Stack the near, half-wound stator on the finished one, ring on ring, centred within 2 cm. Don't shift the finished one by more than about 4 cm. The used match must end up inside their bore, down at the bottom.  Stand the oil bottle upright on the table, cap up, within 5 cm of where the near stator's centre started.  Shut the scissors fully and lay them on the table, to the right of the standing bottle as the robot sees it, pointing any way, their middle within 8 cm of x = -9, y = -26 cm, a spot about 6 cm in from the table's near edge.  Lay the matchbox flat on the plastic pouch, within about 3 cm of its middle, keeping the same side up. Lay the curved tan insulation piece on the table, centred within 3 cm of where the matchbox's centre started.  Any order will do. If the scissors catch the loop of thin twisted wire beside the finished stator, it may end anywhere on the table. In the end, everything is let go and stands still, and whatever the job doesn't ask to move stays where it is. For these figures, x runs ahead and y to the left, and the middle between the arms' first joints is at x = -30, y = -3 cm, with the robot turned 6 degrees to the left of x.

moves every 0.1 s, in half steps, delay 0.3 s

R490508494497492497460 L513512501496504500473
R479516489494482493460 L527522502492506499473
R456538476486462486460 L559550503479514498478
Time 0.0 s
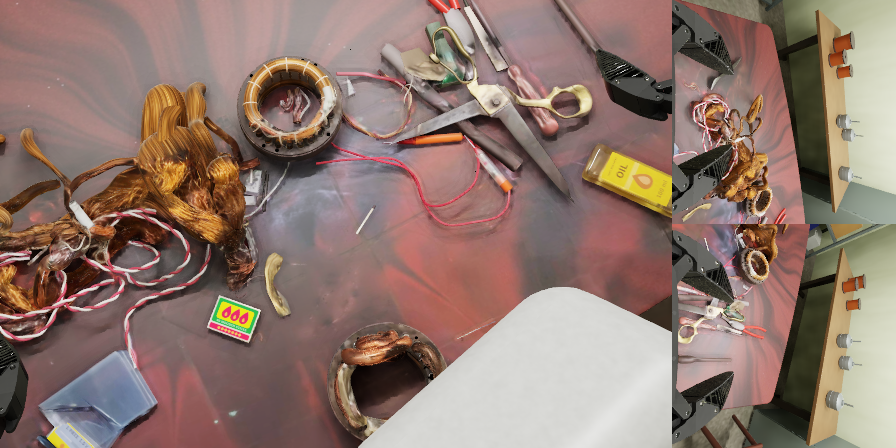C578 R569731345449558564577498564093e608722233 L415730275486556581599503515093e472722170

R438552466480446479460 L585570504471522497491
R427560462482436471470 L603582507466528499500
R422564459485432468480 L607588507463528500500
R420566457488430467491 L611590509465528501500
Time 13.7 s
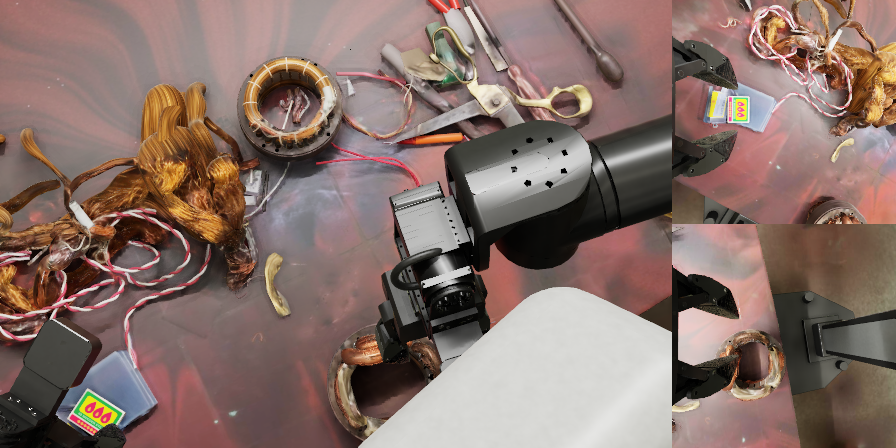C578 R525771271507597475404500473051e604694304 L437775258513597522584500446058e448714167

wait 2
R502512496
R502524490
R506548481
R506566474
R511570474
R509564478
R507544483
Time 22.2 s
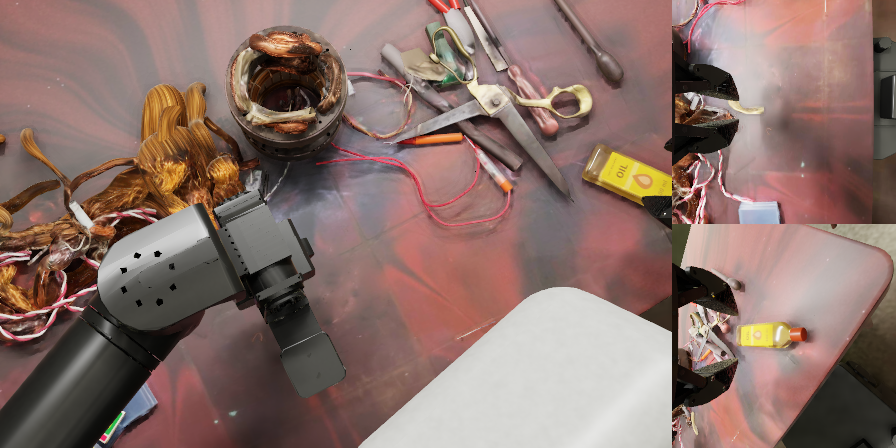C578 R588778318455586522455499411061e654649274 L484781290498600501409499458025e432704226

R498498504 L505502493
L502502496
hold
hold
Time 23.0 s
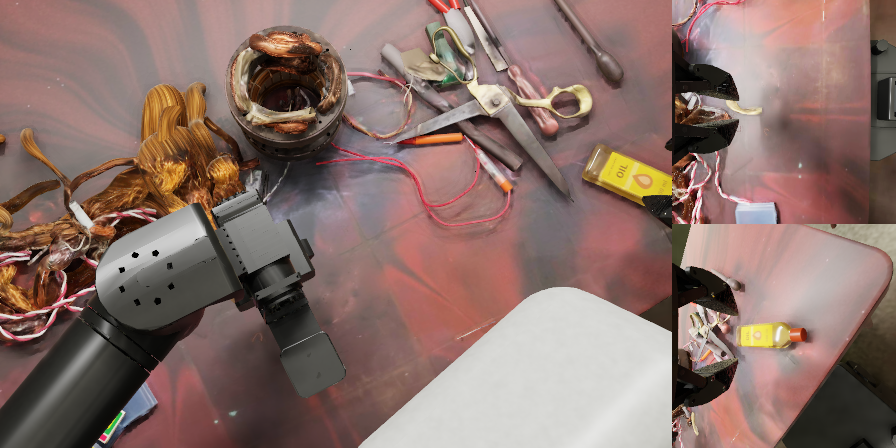C578 R588778318455586522455499411061e653649275 L485781289500600500410500457025e432704225

R509556493 L507544483
R509572493 L508560480
R507558492 L509550484
R507536494 L506534491
R503514497501498498464 L503520499
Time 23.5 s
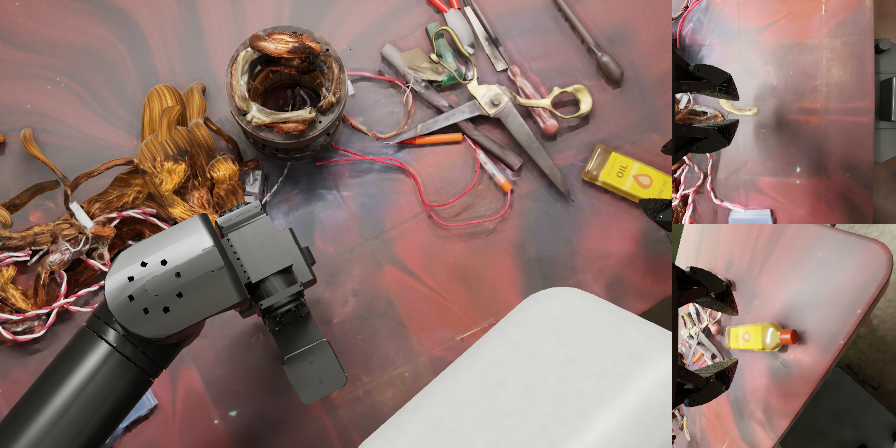C578 R589787318454586523455500411061e652654277 L485788288500600501410500457025e433705224

R502504496500498500464 L503514497
R502502496500500500472 L503508497500502500483
R501502498500500500483 L503504497500502500483
R502502496500500500482 L503504497500502500488
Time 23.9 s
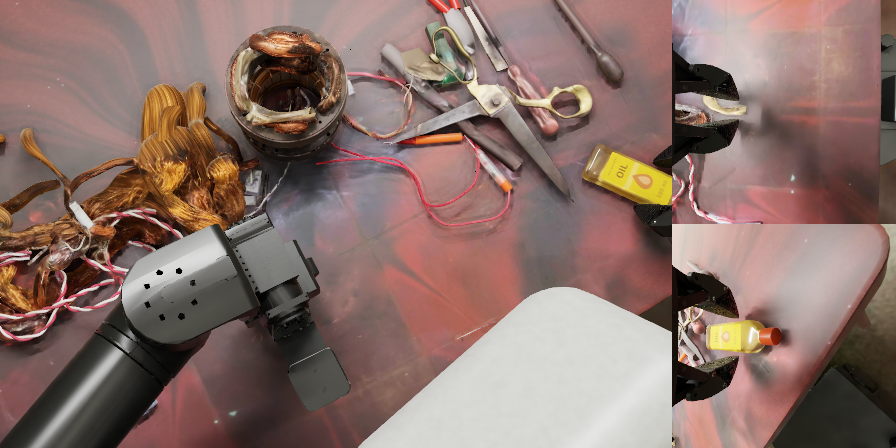C578 R589792318455586522455500411043e651658279 L486793287500600500410500457025e434706224

R502502496500500500482 L502502496500502500495
L502502496500502500495
L503502497500500500494
L503502499
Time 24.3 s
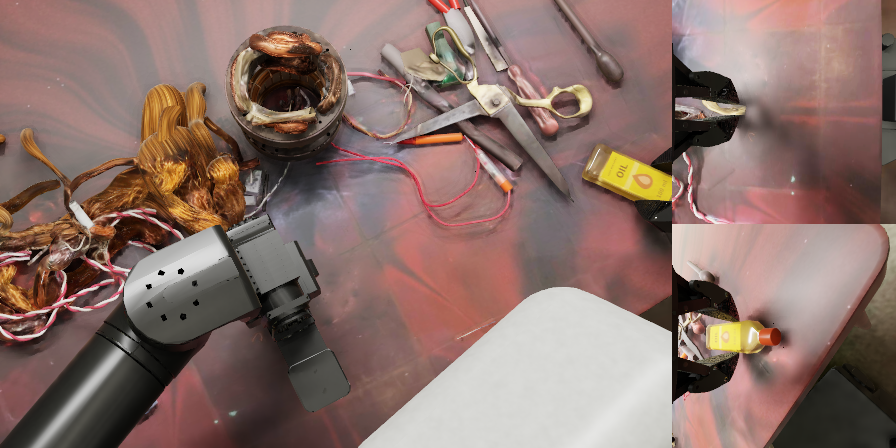C578 R589792318455586523455500411043e651658279 L486793287500600500409500458014e434706224

L501502498
hold
hold
hold
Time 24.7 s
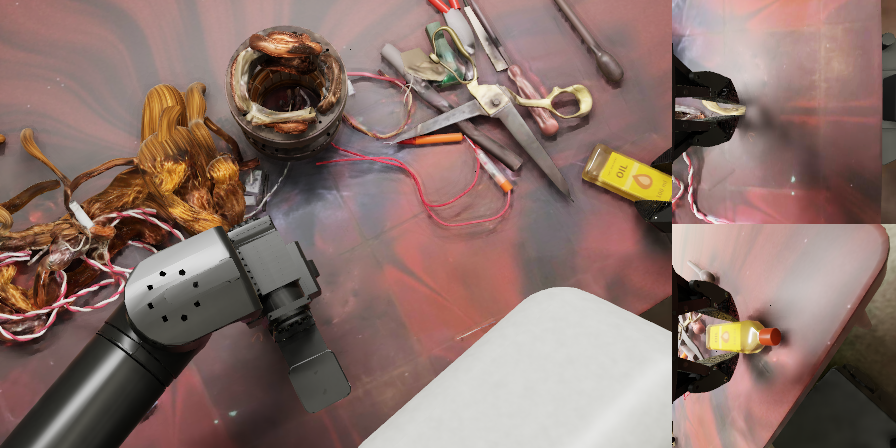C578 R589792318455586523455500411043e651657279 L486793287500600501409500458014e434706223

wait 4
R501484498 L501490498
R501466498 L501476498
R479432494492514488490 L487454495500478500490
R454408492488526476490 L475440492502454501490
R412404492486530475490 L463460479503442499490
R431438500492520484490 L477484482501466498490
R430450502490518487490 L467496476500464500490
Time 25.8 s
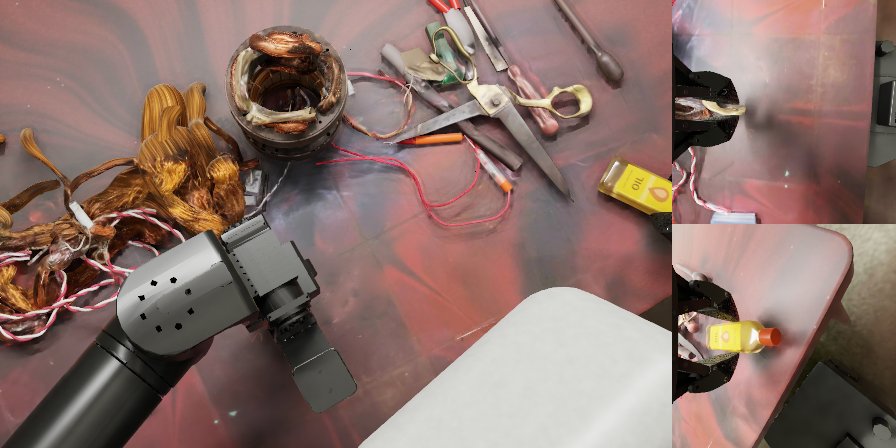C578 R590784311469593519445499416043e651654278 L484786285499600500418499443014e432707219

R457462495490520483490 L476494490502470501490
R431462495486522486490 L478518485500480500490
R451472493485520485490 L488516497501490498490e491492496
R434472488481524484490 L480530490499486502490e492494493
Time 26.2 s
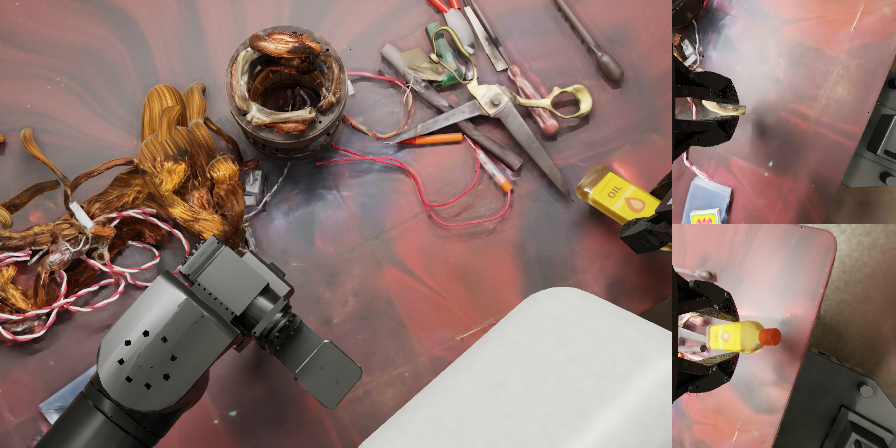C578 R579775306487599511432499427043e647659285 L478785280500600500435500424014e430707211

R455478493486522486490 L483518500501490503490
R431484478476526486490 L493518495
R421486461461542473490 L497520503
R397490450453546477490e405582541 L497516501
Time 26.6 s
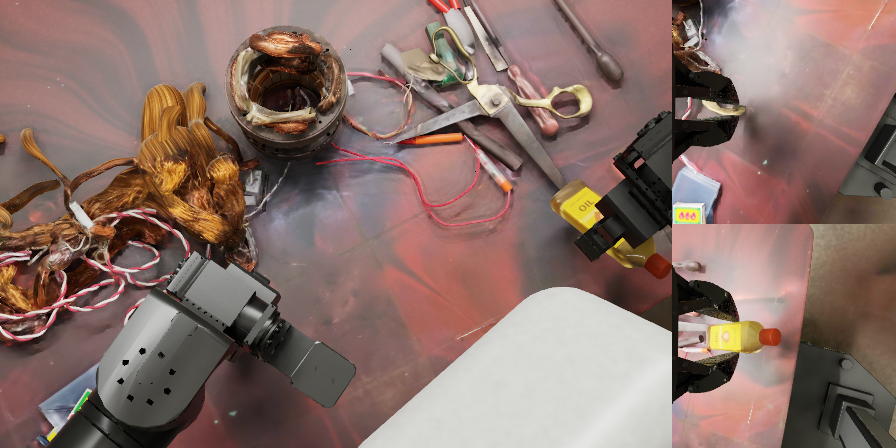C578 R570771300501600496421499439043e637670295 L476790279500600500442500419014e429707208

R402496449452546480490e414572525 L499508502
R402498445450548486490 L500502504500500500515
R403496445449546488490 L501500503500500500515
R406498444447546491490 L501498503500500500512
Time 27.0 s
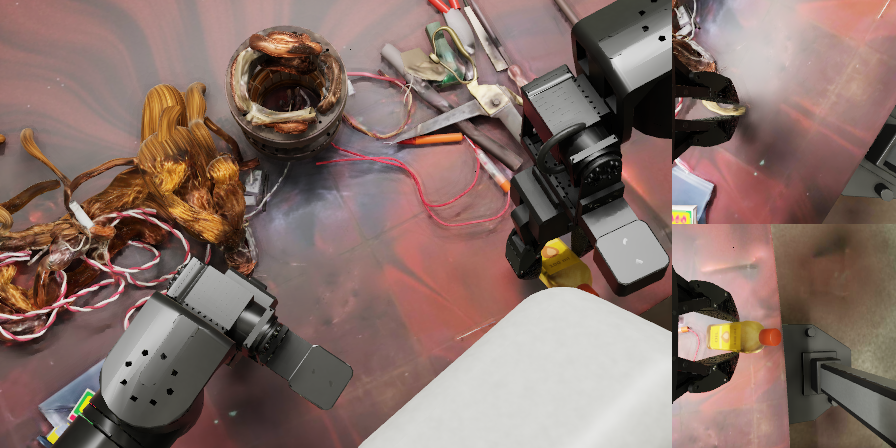C578 R553769288513591460405499468043e622683302 L476793279500600500442500418014e430708208

R404498444446546495490 L498498504500500500505
R413504449452542500490 L498478504
R417508455462536504490 L498458504
R433518464475524503490 L497420507
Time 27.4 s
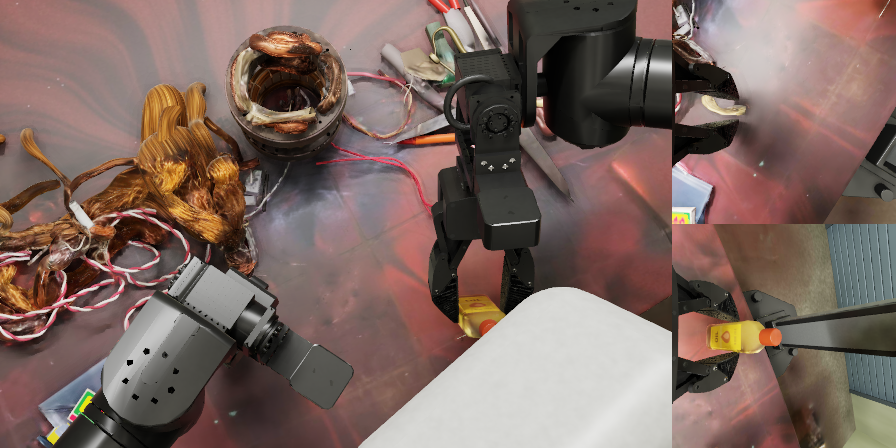C578 R533768275499567426400500501043e609694302 L476793279500600500442500418027e430708208

R442528472488512504490 L494392509
R456526482497506503490 L497408514
R466522488 L495436511e476472512
R482514497 L496468505e478474511
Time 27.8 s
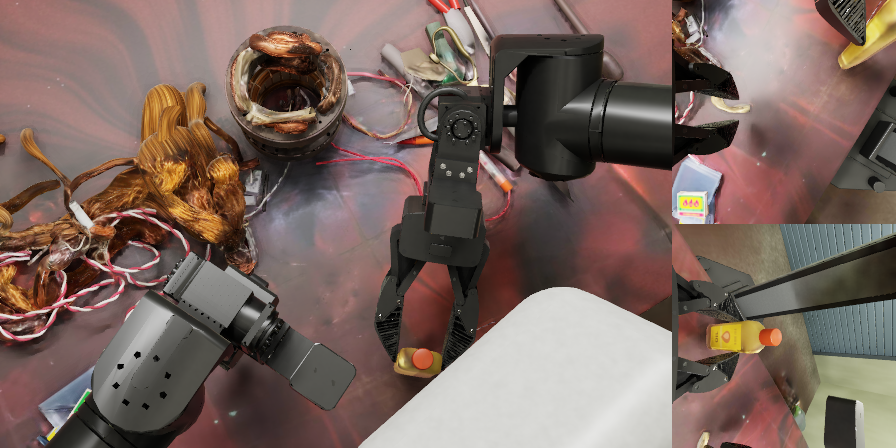C578 R519773265484550415402500519043e601702298 L477780278500600498442499419027e427705209

R492508503 L494488504
R496502509
R496500509 L497498503
R496500509 L497496503
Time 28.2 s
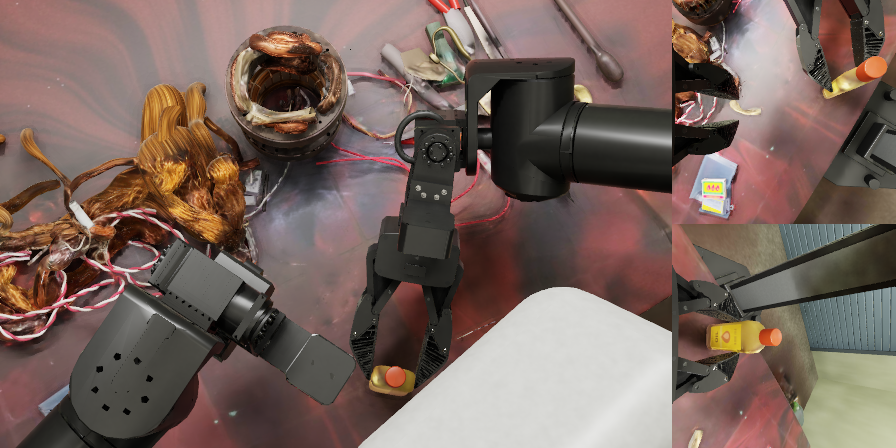C578 R515776263483550415402499519043e597706297 L476772279500600500442500418027e424702210

R499500508 L497496503
R499500508
R499500508
R499500508
R500500506
R500500504
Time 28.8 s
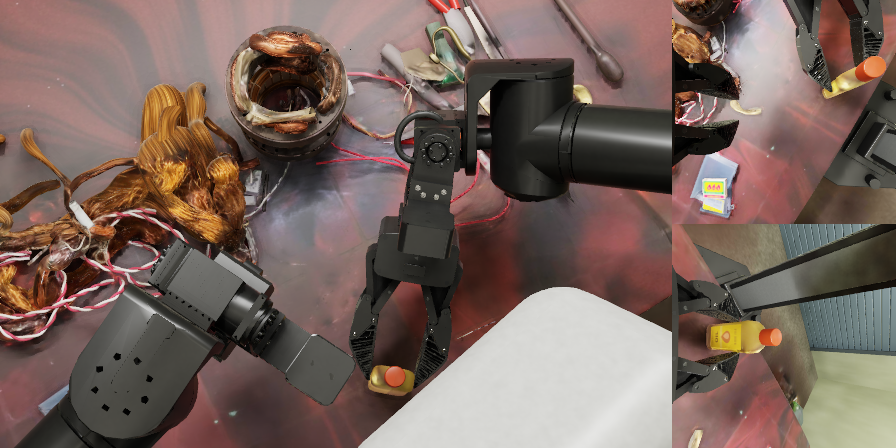C578 R515776263483550415402499520043e596706296 L476772279500600500442500418027e424702210

hold
hold
hold
hold
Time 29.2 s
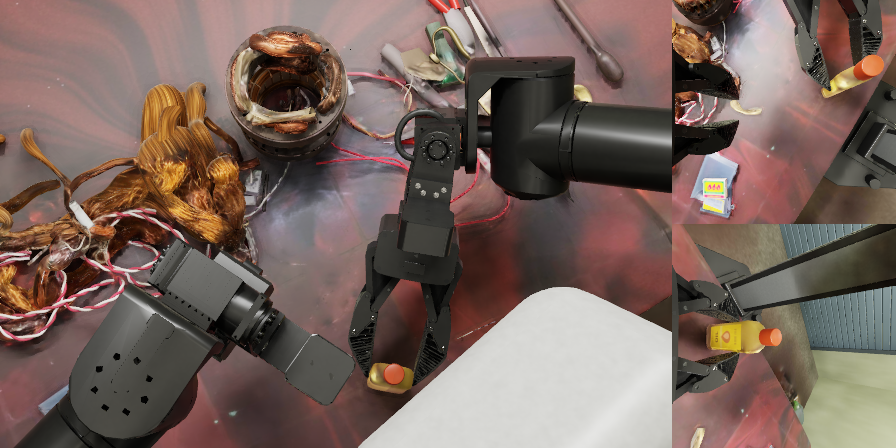C578 R515776263482550415402499520043e596706296 L476772279500600500442500418027e424702210

R500500500500500500523
R500500500500500500523
R498498499500500500520
R497498497498500499508
R500490511
